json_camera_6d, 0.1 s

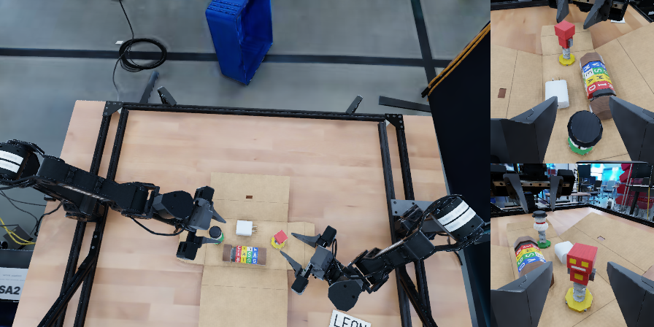R 119 217 894, -81 -45 38, 57 -77 29, 52. L -70 179 889, 78 40 48, -23 89 -38, 50. Camera 992, 1 -38 -92
{"right": {"position": [0.119, 0.217, 0.894], "rotation": [-0.164, -0.455, -0.875, 0.566, -0.770, 0.294], "gripper": 0.052}, "left": {"position": [-0.070, 0.179, 0.889], "rotation": [0.581, -0.188, -0.792, -0.230, 0.895, -0.382], "gripper": 0.050}}

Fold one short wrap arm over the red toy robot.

{"right": {"position": [0.140, 0.221, 0.886], "rotation": [-0.224, -0.455, -0.862, 0.499, -0.813, 0.299], "gripper": 0.052}, "left": {"position": [-0.035, 0.178, 0.880], "rotation": [0.555, -0.183, -0.812, -0.256, 0.891, -0.375], "gripper": 0.050}}
